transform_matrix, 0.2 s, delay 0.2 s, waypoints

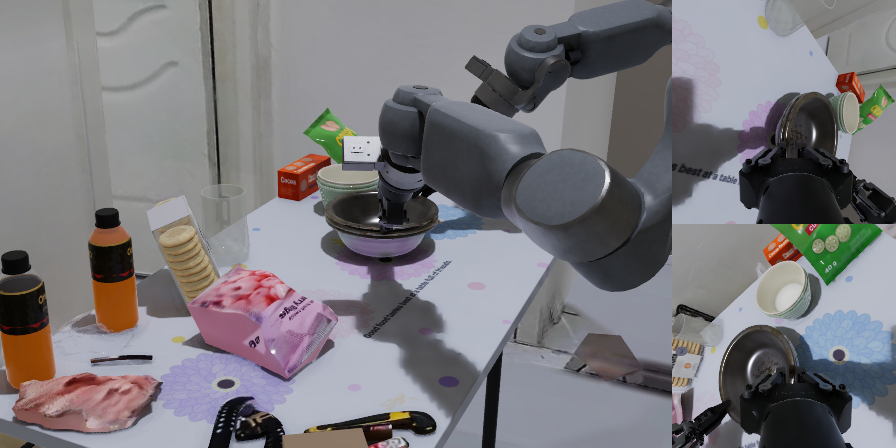R 542 -156 72, 54 26 -80, -38 -78 -50, 15. L 543 -1 72, 39 -58 -71, 31 -65 70, 15. Camera 58 1172 575, 40 -84 -37, -90 -43 0
right matrix: 0.753 -0.377 0.540 0.542 -0.573 -0.778 0.256 -0.156 0.324 -0.502 -0.802 0.072; gripper: 0.015
left matrix: 0.864 0.313 0.395 0.543 0.498 -0.646 -0.578 -0.001 0.074 0.696 -0.714 0.072; gripper: 0.015

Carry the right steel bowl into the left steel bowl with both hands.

right matrix: 0.752 -0.378 0.541 0.537 -0.573 -0.781 0.250 -0.164 0.328 -0.497 -0.803 0.083; gripper: 0.032
left matrix: 0.865 0.312 0.393 0.537 0.497 -0.649 -0.577 0.007 0.075 0.694 -0.716 0.086; gripper: 0.032
